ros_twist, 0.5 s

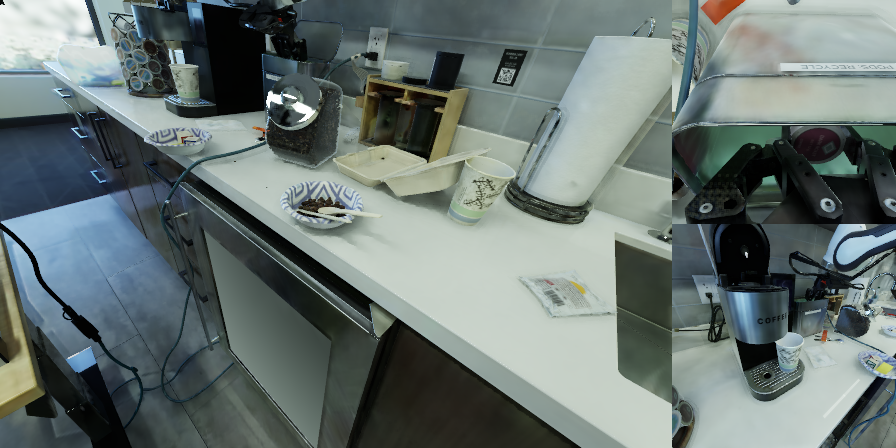R 860 87 181, 41 1 -91, 4 100 3, 50. Camera 207 -673 282, 64 52 -56, 67 -73 10

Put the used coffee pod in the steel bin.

twist: {linear: {x: 0.007, y: -0.001, z: -0.029}, angular: {x: 0.00, y: 0.03, z: 0.00}}
gripper: {position: 0.010}
